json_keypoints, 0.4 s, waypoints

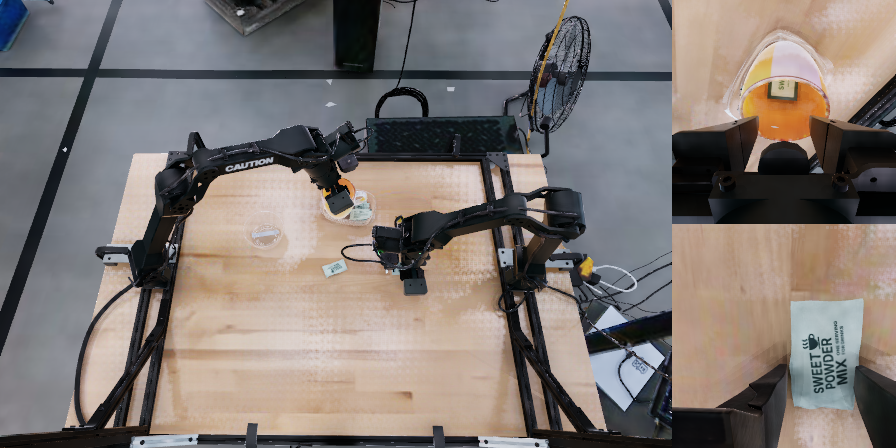R 32 -181 12, 1 0 -100, 100 4 1, 33. L 200 3 124, 13 -32 -94, 92 39 0, 45. Camera -302 6 1020, 41 0 -91, 1 -100 0
{"right": {"points": [31.0, -180.9, 132.3, 5.3, -181.7, 12.1, 58.6, -179.5, 12.5]}, "left": {"points": [184.6, 41.1, 236.8, 229.7, 15.8, 123.8, 170.3, -9.3, 124.1]}}

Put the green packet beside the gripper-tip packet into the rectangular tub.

{"right": {"points": [31.5, -181.2, 154.9, 8.7, -182.1, 34.7, 56.2, -180.1, 35.1]}, "left": {"points": [182.0, 46.1, 260.3, 243.4, 27.9, 147.2, 151.5, -11.0, 147.6]}}
